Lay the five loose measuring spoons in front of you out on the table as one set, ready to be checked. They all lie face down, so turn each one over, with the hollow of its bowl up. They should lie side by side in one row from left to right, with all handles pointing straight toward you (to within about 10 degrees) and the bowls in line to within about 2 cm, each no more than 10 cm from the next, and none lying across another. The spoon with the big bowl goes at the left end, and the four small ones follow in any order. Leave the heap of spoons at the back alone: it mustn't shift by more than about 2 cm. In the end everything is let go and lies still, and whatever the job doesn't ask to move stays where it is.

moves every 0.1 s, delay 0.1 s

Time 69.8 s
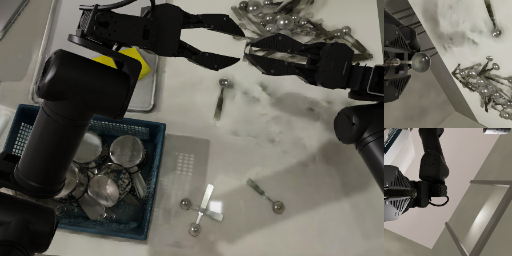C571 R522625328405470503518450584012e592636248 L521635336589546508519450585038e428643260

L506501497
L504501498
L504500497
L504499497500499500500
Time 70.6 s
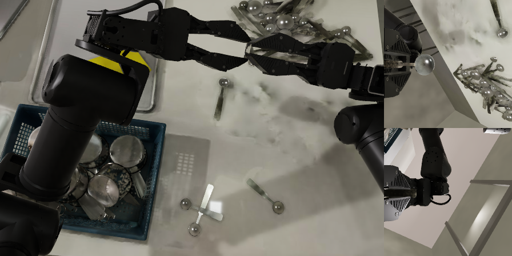C571 R523625329405470503518449584012e591636248 L523635335589545508518450585020e429644259

L501501499500501500489
L501501499500501500489
L500501499500500500489
hold
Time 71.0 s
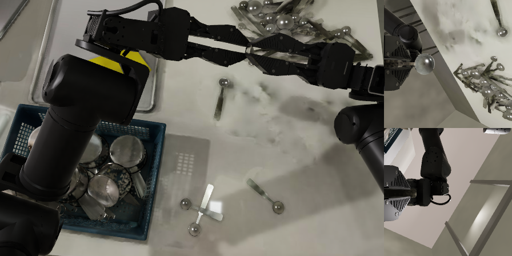C571 R523625329405470503518449584012e591636248 L523635335589545509518450585012e429644259

hold
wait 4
R500500500500500500517
R500500500500500500517
R500500500500500500515
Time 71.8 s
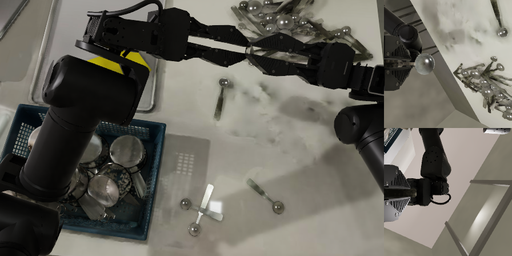C571 R523625329405470503519449584018e591636248 L523635335589545509517450585012e429644259

R499500499500500500506
hold
hold
R500503499
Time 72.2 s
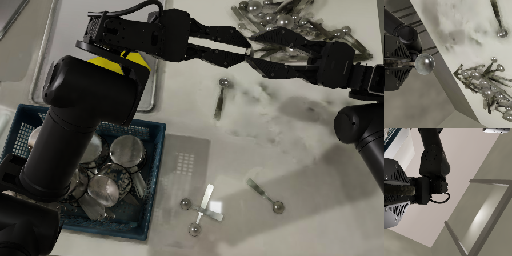C571 R522624329405470503519449584028e592636248 L523635334589545508518450585012e429644259

R500503499
R504503498497502496509 L497501501503502503490
R508503497494504494509 L494501502506504506490
R514509489491506490507 L488503505509506510490
R515516482488507488500 L484506506512507512490
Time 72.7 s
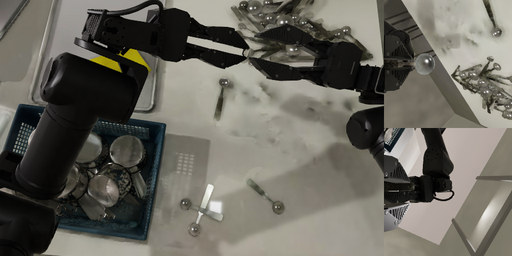C571 R525624329404476510521453586035e600634243 L522636334586550507525447581012e427643260

R514522476488507487500 L483512507513507513490
R509524473488507487500 L484516506512508513490
R505525472487507487500 L486518505512508513490
R504526472487507487500 L487518505512507513490e479483508
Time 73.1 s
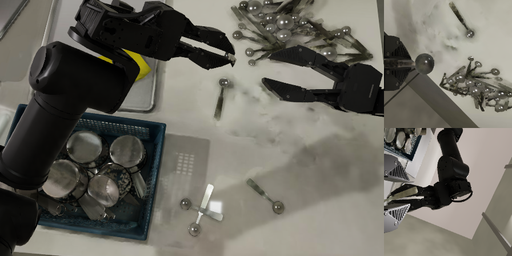C571 R530631322403495525525464590037e620624228 L515642336576564508544439567012e420638263

R502527473488507487500 L489520503512507513490e479482508
R501528473488507487500 L489520504512508513490
R500527473487506487500 L491521503512508513490
R500527474487507487500 L491521505512508513490
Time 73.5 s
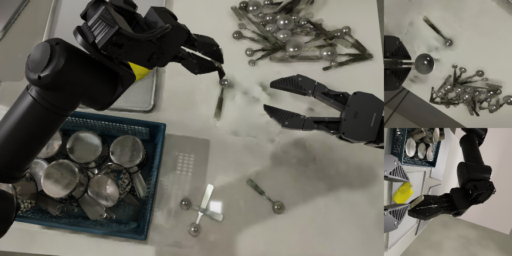C571 R532641313408518536530474592037e631608217 L511651337564576512562439550012e414632265

R500526475488507488500 L493521503512508512490e490486506
R498526474487507488500 L493520504512507512490e490486506
R498526475487508488500 L493521502512508513490
R497525475488507488500 L496520501512509513490
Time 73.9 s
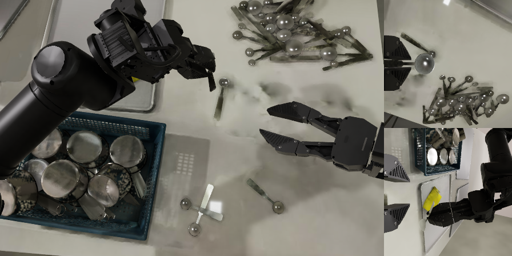C571 R532652304419541541538484591037e636595213 L507660338551584520577445532012e411628267

R498526476488507488500 L495521502512508513490
R497524479488507488500 L495520503512508512490
R496523480489507488500 L496520502512508512490
R495521482490507489500 L497520502512508513490
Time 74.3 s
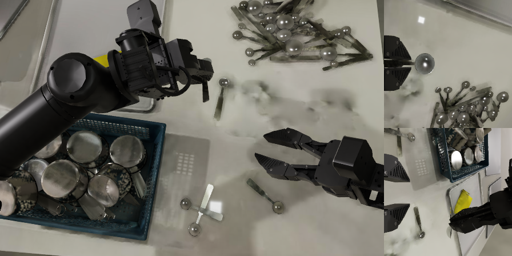C571 R532664295433562541547493588037e636594214 L505669339538588530589457513012e410627267

R495522483489507489500 L498521501512508513490
R495521486489507489500e482548518 L500519501512508511490
R494510493495504494500e486535512 L501511499507505506490
R493508495496503496500 L501509499505504506490
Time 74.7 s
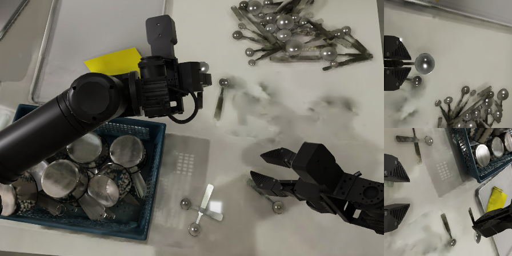C571 R532673289449578537556497583037e631607219 L503678340526587541596472498012e411628267

R499517492493505493500 L500511501507505508490
R496514494493504494500 L501512500507505507490
R497509496495502496500 L501507501505503504490
R498508498496503496500 L501505500504503504490
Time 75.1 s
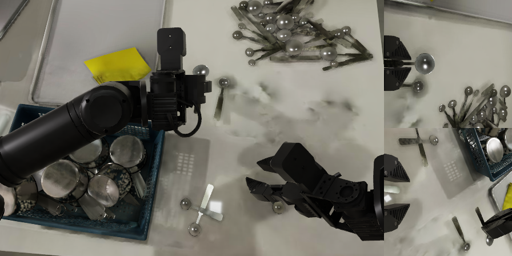C571 R531678286459585533561499579037e625618225 L503682340521586547598482490012e412629267

R499509498495504495500 L501505500505504505490
R498508498495503496500 L502504500505504505490
R499506499496502496500 L502502501504503504490
R499506498496501497500e496497515 L502501501504503504490
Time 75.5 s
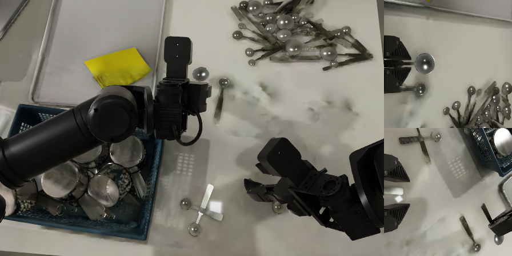C571 R531682285466589530565499576037e620623231 L503685340517584551598490484012e413629267

R499505499497501498500e499493513 L501500502504502503490
R502505500497503495500 L502500501504502504490
R501506499495504494500 L501501501506503505490
R498505499495502496500 L502501501505504504490
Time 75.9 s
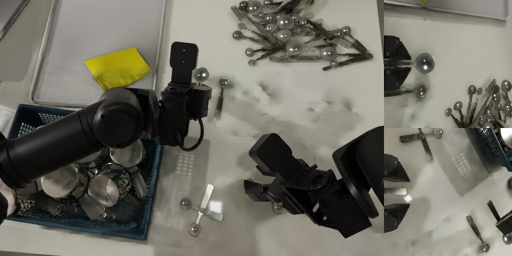C571 R531684285472592526568499573037e617622236 L503686340514582556598497481012e413629268

R499503500498500498500 L502500500502502502490
Re501495505 L500497502
Re503494503 L501497503
L501497503
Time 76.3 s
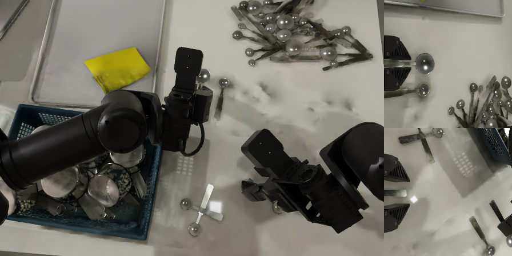C571 R531684285475594524569500573037e615622240 L503687340513581557598500478012e414629268

L501497503
L500497503
L500497503
L500498502
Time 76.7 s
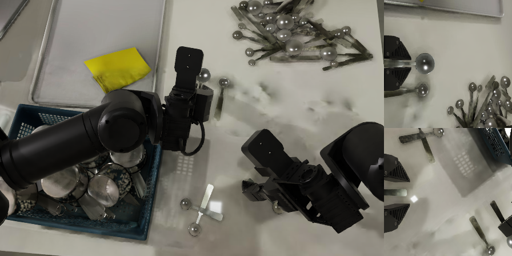C571 R531685285475594524568500573037e616622240 L503687340513581557598500478012e414629268

L500498502
L500498502
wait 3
R500508500 L500505500
R500516500 L500510500
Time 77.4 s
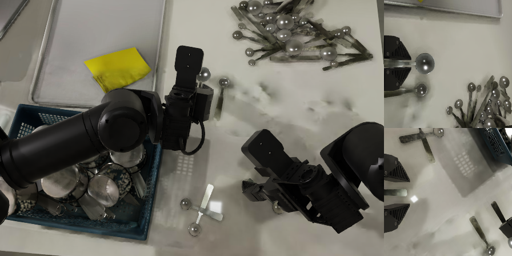C571 R531685285475594524568499573037e616622240 L503686341513580558598500478012e414629268

R500519498499501500500 L500514498
R500518497 L500516496
R499514498 L500513496
R499511497e501498500 L500510496
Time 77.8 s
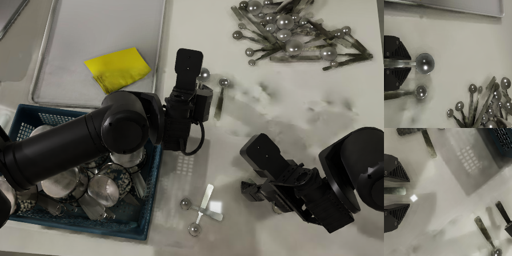C571 R531691285475594525569499572037e615624238 L503690341513580559598500479012e414630267

R499507498e502496502 L501507496
R501504499 L501506496
R500502500499500500463 L500505496499500500518
R500501500499500500463 L500505497499500500518
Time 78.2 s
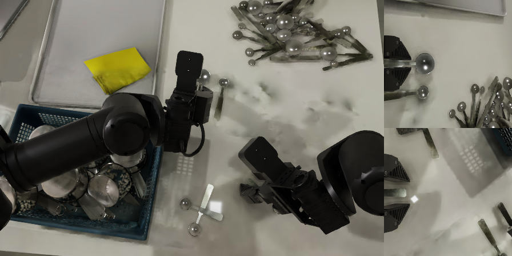C571 R531694284475594524569500573032e616623238 L503691341512580558598500479013e415631267

R502501501500500500473 L500504497499500500515
R502502500500500499490 L500504497499500500506
R502502500500501499489 L500504497
R501502499500500500489 L500504497
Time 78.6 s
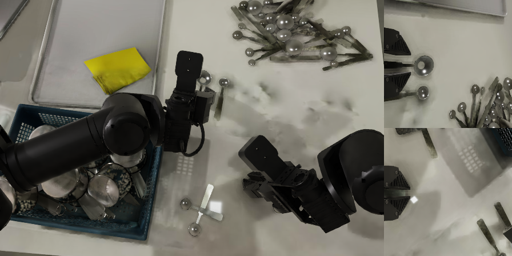C571 R531694285475594524569500572011e616623238 L503691341512580558598500479029e415631267

R501502499 L501504496
R501502498 L501503496
R501498499501498502490 L501500497497499496500
R501495499502495504490 L500497497495497493500
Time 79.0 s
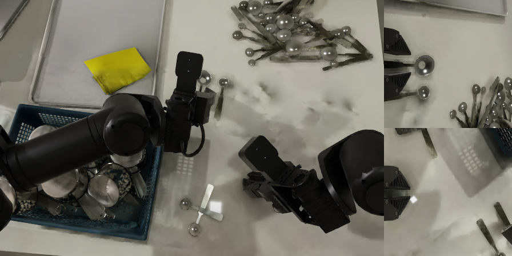C571 R531694285474593524568500573011e617622237 L503692341513581557598499479029e414631267

R501486501505493507490 L498489499493494489500
R501479502507491509490 L500484498491492486500
R503476503507490510490 L500481498490491485509
R503476504507490510490 L501480496490492485509
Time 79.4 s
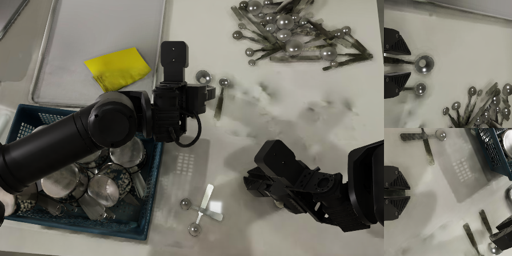C571 R530687286460587527559502581011e624616231 L504687340522584549597481489030e411630265

R504476505507490509490 L500480496491492485507
R504477505507490509490 L500480495491492485500e493506488
R504477508507490509490 L501481494490492486500e494508487
R505479507506490509490 L501481493490492485500
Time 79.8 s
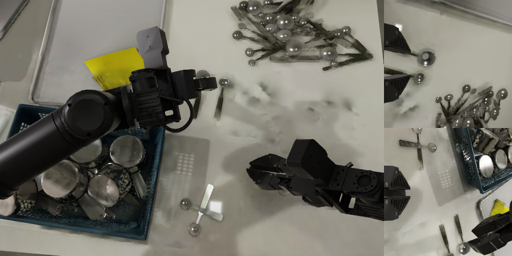C571 R530676289442577528544501590011e632603222 L504679338536584541591459504038e408631262

R505480510506491509490 L502481492491492485500
R505481511506491509490 L501482492490492486500
R504481511506491510490 L503482491490492485500
R505481512507491510490 L502482491491491485500
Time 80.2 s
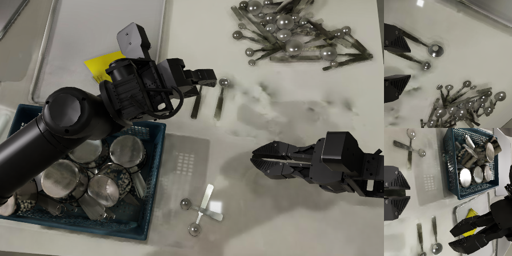C571 R530666292427564524530498595011e635596217 L506670335550580534579442522038e405633257

R505482513507491509490 L503483489490492485500
R504482514506490509490 L504483488490493485500
R502480516506490510490 L504483490490492486500
R502478518507491511490 L505483489490492486500e502513482
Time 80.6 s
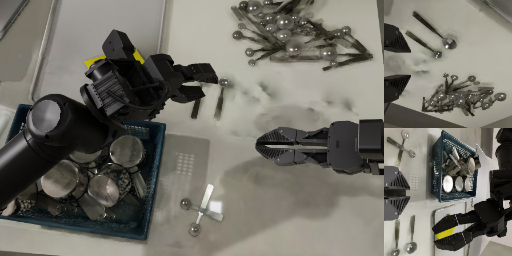C571 R530657296415551517515492599011e635597218 L507663331563572529561431539038e404636252

R502478518508491511490 L507482488490492485500e504515481
R502479518507491510490 L506484488490492485500
R501479519507491510490e486531514 L507484489490492485500
R500477519508491511490e483533516 L508484489490492485500
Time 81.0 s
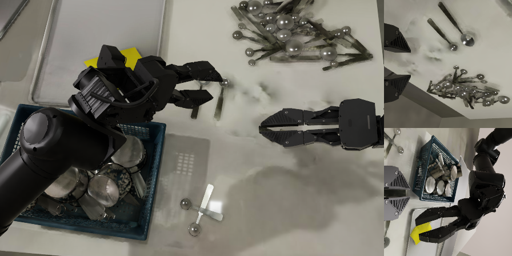C571 R531648302407536507501483599011e631605222 L510656327574561528539427556038e405641245

R499478519507491511490 L509483489490492485500
R498479519506491511490 L510483490490492485500
R496476520507491512490 L511483491490492485500
R496477519508491511490 L511484492490492485500
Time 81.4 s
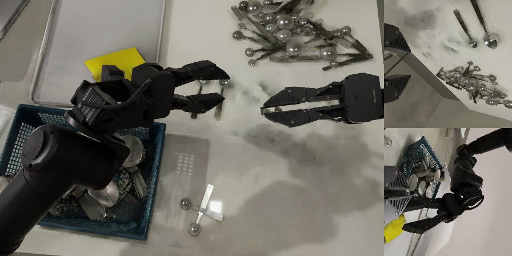C571 R530639308402520495489473596011e623617231 L514648323583548529516430570038e409646239

R494476518508491511490 L512484493490492485500
R492476517507491511490 L513485495490492485500e529519479
R489480513507491512490 L511487496490492485500e532518477
R489483509507490512490 L509490498490492485500
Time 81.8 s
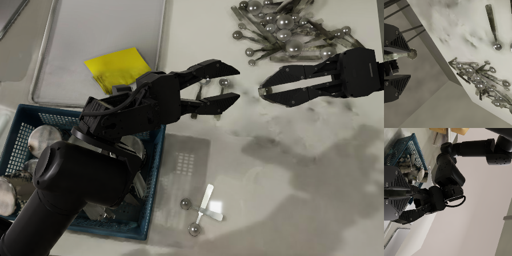C571 R527631313402507481480461590011e611625243 L520642322588534534493440579038e418652232

R491490506505492509490 L505494499492494488500
R493492505504495508490 L503497499493495490500
R498496503502497505490 L503498500496497494500
R499498503 L504499499
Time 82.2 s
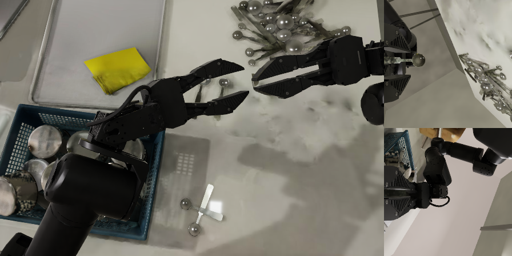C571 R524628314405497470475452584011e600628251 L522639322590523538477451584038e427656226

R500498502e505494503 L505499500
R500498501e506493502 L506499500
L506498501
L504498501
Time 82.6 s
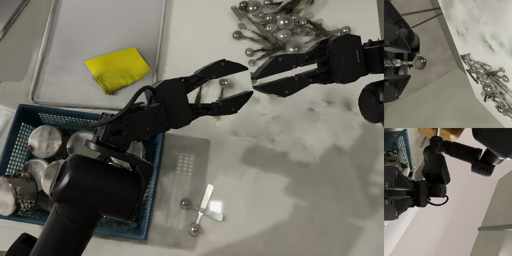C571 R524627314405496470475452584011e600627253 L524639321590522538476452584038e428657226

L502499501500500500463
L501499500500500500463
L501499500500500500473
L500499501500499500491
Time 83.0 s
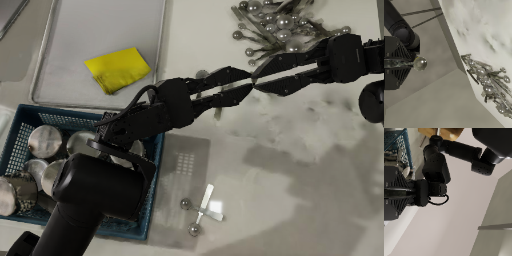C571 R524627314405495470476452584011e600626253 L525639321590522538476452584011e429657226

L500499501500499500490
L500499500500500500490
hold
hold
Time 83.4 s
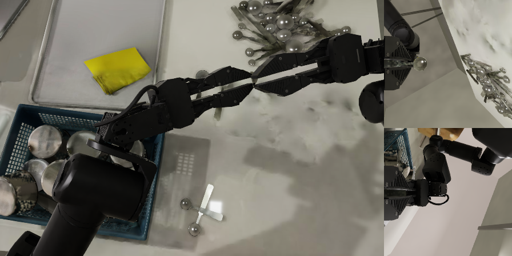C571 R524627315405495470476452584011e600626253 L525639321590522538476452584011e429657226

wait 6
R500500500500500500519
R500500500500500500519
R500500500500500500515
R500500501500501500506
hold
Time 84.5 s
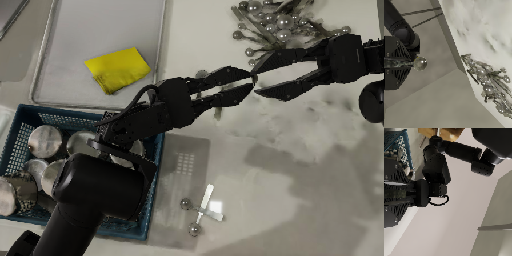C571 R524627314405496470476452584027e600626253 L525639321590522538476452584011e429657227

hold
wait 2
R504500500499502497509 L497501500503502504490
R507500500498503495509 L495502500505504507490
R510505492497505492507 L494506501507506511490
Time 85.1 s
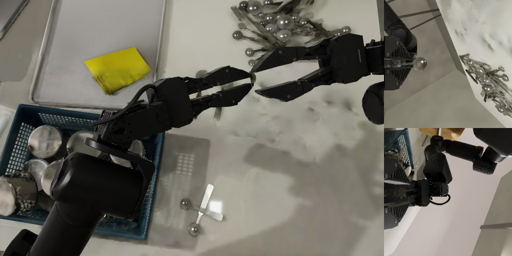C571 R525627315404498472477453585032e603625251 L524639322590524537479449584011e427656228

R510510485495507490500 L493513501509508514490
R507516478494507490500 L497517503509509515490
R500519476495507490500 L501519505509509515490
R496521475495506489500 L505519505509509515490
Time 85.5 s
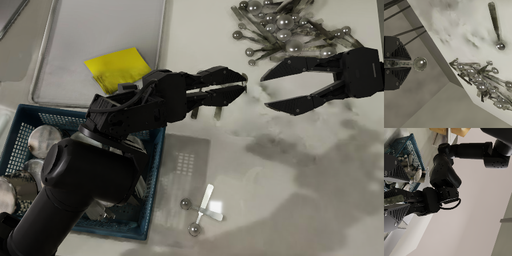C571 R528631310402509483481461590037e616620241 L522644322587537531499437577011e420652235

R495520475494506489500 L506520506509509515490e498492521
R494519476494507490500 L509518505509509515490e502492521
R493520476495507490500 L509518506509508515490
R493520476495506490500 L509517505509509515490
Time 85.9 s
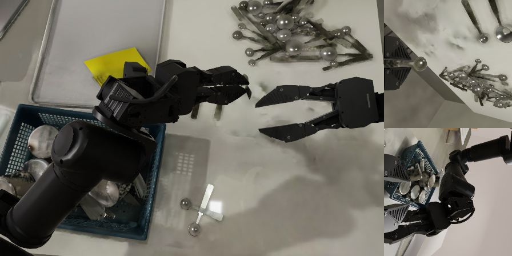C571 R525638301403523493486470594037e626613230 L524651325581552527523429567011e418648244

R492520476494506490500 L509518505509509515490
R492520478494507490500 L509518506509509515490
R491520477495507490500 L509518505509509515490
R491520477495507490500 L509517505509509515490
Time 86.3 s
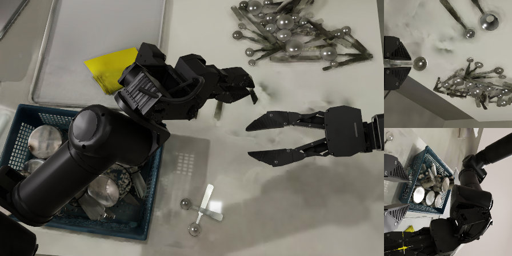C571 R522646293407537501493478597037e632605223 L527658327572565525546429552011e420644254

R491519477494506490500 L510517504509509515490
R491519478495506490500 L510517505509509515490
R491519480495507490500 L510518504509509515490
R491520479494507490500 L509518505509509515490
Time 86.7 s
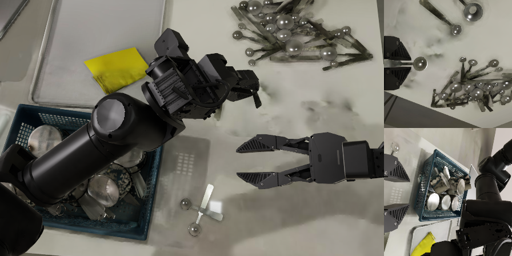C571 R519655285414550508501485599037e634599219 L531664330559576527567435536011e423640262

R490519479495506490500 L509518504509509515490
R490519480495506490500 L508517505509509515490
R489518481495507491500 L509518503509509515490
R489518481495507491500 L508518504509508515490
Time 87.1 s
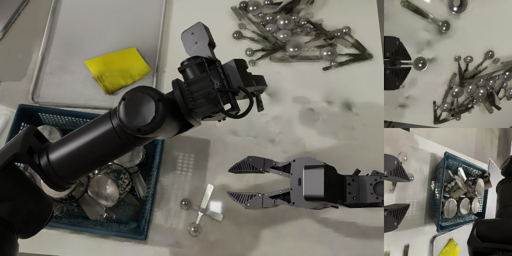C571 R516664278424564513511492599037e634600219 L534671332546583531583448518011e429636268

R489519481495506491500 L507519503509509515490
R489519483496506491500 L506519504509509515490
R489519484496506491500e480536516 L505519504509508515490
R491510490497503495500e485526510 L503512501505505509490
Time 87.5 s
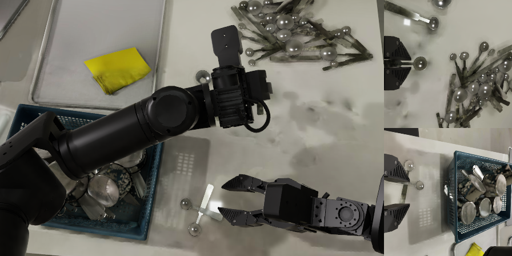C571 R513673271436575517521496598037e629609224 L537678334532587538594465501011e435633273

R492508493497503497500 L502510500504504508490
R496513494497504494500 L501511502506505509490
R495513492497504495500 L503511500505506509490
R495507496499502497500 L500509501503503506490e505491508
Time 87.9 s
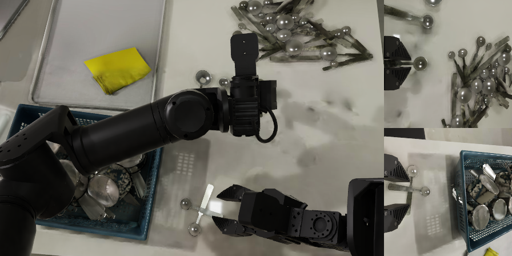C571 R511678268443581517526498597037e622619229 L538682334524587542597477492011e439631275

R498508497498502496500 L500506502504503506490e504490508
R499508498497503496500 L499506501505504507490
R498506499498503497500 L500506500504504507490
R498505499498503497500e491504512 L500506500503503506490
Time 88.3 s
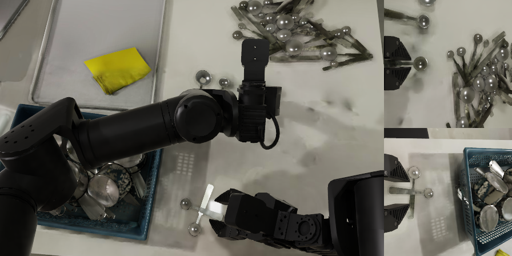C571 R510681267449584517530499595037e617625232 L538684334519587546598486486011e441628278

R498505498498502497500e493500514 L499505501503502505490
R499503502 L499504501502502504490
R500504500499502497500 L499503500503503505490e504491506
R501506500498504495500 L499503501505504507490e506489507
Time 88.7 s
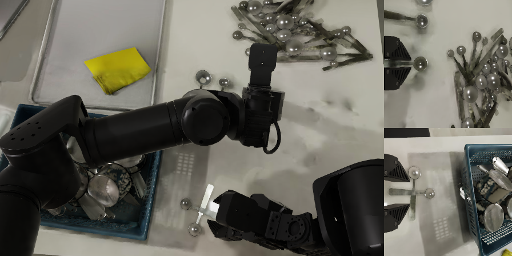C571 R510683266453586517533499594037e614627236 L538686334515586549598493482011e443627279

R498504500498503496500e492497517 L500503500504503506490
R498501500e501490514 L500502500502501503490
R503501502 L499501501
hold
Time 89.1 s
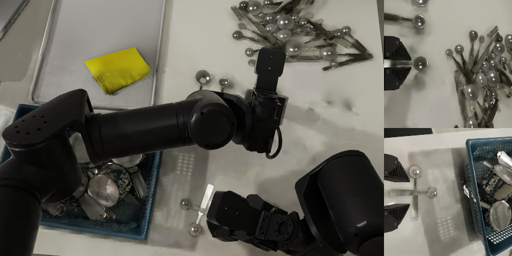C571 R510684266457589517536499593037e611627240 L539686334512585552598499478011e444625280

hold
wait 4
R499508500 L500506500
R499515500 L500511500
R500519496 L499514498
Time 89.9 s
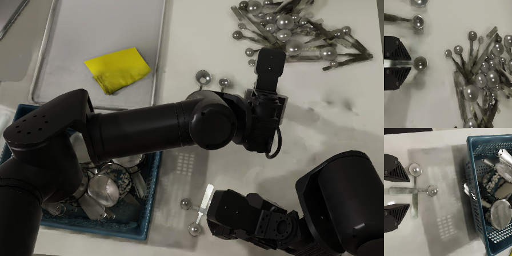C571 R510686267457588518536499593037e611627239 L538687335511584553598500479011e445625280

R501518496e506495498 L499515496
R501514496e506494500 L500512497
R502511499 L500509497
R500507500 L500507497
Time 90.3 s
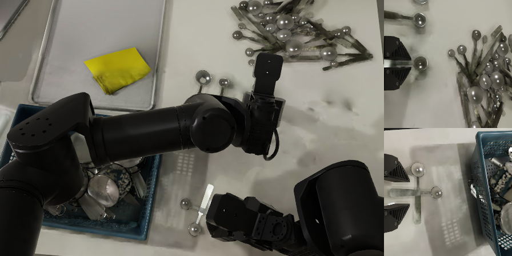C571 R510692266457589517536499593037e613626238 L538691335511584553598500479011e445626279

R501504499 L500506497e501497502
R500502499499500501463 L500505497499500500519e501496502
R500501499499500501463 L500504497499501501519
R501501499500500500473 L500503498499501500516
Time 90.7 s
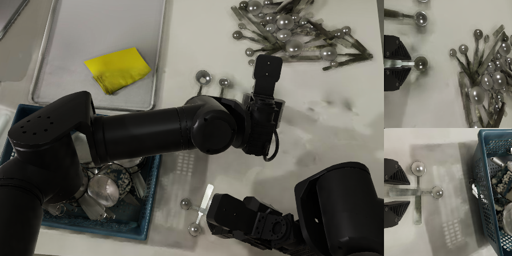C571 R510693266456588517536500593019e613626238 L538692335511585552598500479018e445625280

R501501499500500499489 L501500500499500500506
R501501499499500499489
R500501499499500500489
hold
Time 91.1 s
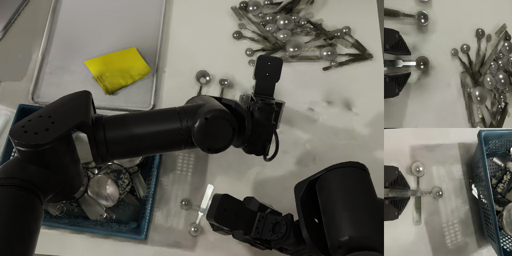C571 R510693266456588517536500593011e613626238 L538693335511585551598501478029e445625280

hold
R501496499499502504490 L500495500500501495500
R501490500498504508490 L500491500501502491500
R504478505498506512490 L497483500501503487500
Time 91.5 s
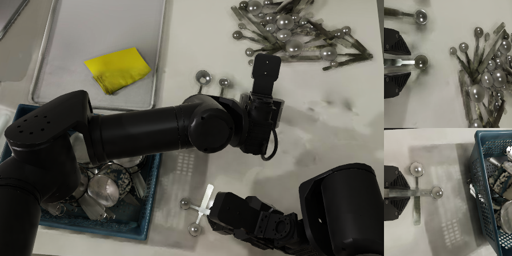C571 R509692266453587516538503593011e616624236 L539691335515584552597496477029e442625280

R504468510497508516490 L498477496500505484500
R509465518497508517490 L494471500500505482509
R511466522497508517490 L492470500500504482509
R514468527497509516490 L489471501500504483507
